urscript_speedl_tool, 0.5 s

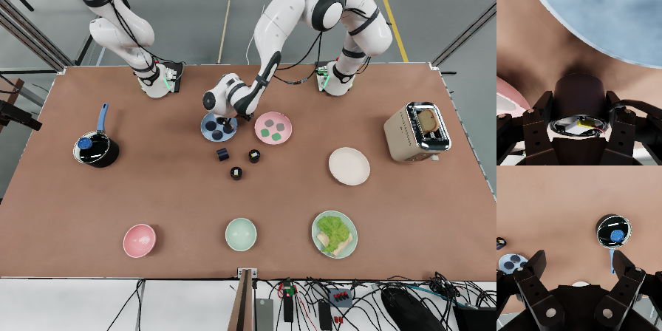R -614 447 278, -2 100 3, -99 -2 15, 88. L -18 910 623, 41 82 39, -72 3 69, 59. Camera 940, -1 94 33, 100 1 0

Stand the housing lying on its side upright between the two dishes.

speedl(in_tool([0.000, 0.000, 0.000, 0.00, 0.00, 0.00]), a=5) # right
rq_move(0) # right
speedl(in_tool([0.001, 0.000, 0.001, 0.00, -0.01, 0.00]), a=5) # left
rq_move(153) # left
